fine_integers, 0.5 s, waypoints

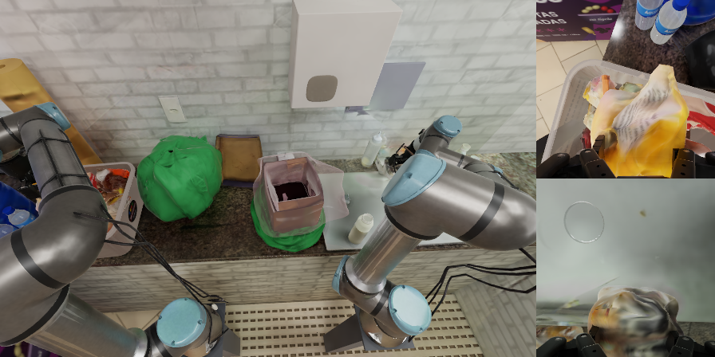R 552 -515 172, 29 0 -96, -1 100 0, 71. L 385 787 319, -2 -1 -100, 94 34 -2, 66. Camera -116 73 967, 62 -2 -78, -4 -100 -1
55245,-51493,17248,-110,28440,33,7075,38549,78715,31851,-17944,-25669,283,6565

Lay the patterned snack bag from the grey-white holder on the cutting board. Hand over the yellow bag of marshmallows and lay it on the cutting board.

49995,-49559,7811,-55,28356,93,7097,38964,74174,34141,-17943,-25681,243,6480
